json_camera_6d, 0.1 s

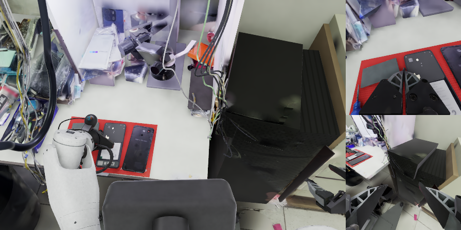R 381 153 744, -35 -32 88, 91 -34 24, 82. L -246 59 974, 7 -12 99, 96 28 -3, 0. Camera 872, 2 -53 -85
{"right": {"position": [0.381, 0.153, 0.744], "rotation": [-0.226, -0.885, -0.407, 0.909, -0.341, 0.239], "gripper": 0.082}, "left": {"position": [-0.246, 0.059, 0.974], "rotation": [0.276, -0.951, -0.140, 0.958, 0.283, -0.034], "gripper": 0.000}}

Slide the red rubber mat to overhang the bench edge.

{"right": {"position": [0.381, 0.153, 0.744], "rotation": [-0.226, -0.885, -0.407, 0.909, -0.341, 0.239], "gripper": 0.082}, "left": {"position": [-0.246, 0.060, 0.972], "rotation": [0.276, -0.951, -0.141, 0.958, 0.284, -0.034], "gripper": 0.000}}
